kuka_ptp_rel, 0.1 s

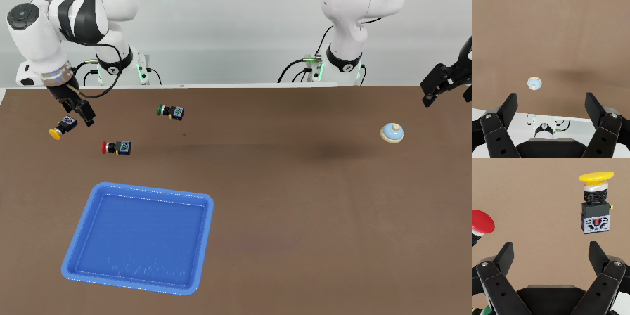R joints -9 -33 1 -166 1 133 31, 317 -447 67, 0 1 -100, -62 -78 -1, 87. L joints 0 -4 -1 -95 -1 88 -5, 520 431 336, -8 -2 -100, 12 -99 1, 87. Camera 1014 -17 884, -55 2 -83, 3 100 1

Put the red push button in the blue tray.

R: PTP_REL {A1 -0.50, A2 1.49, A3 2.41, A4 1.22, A5 1.53, A6 0.15, A7 7.63}
R: GRIP(87.6)
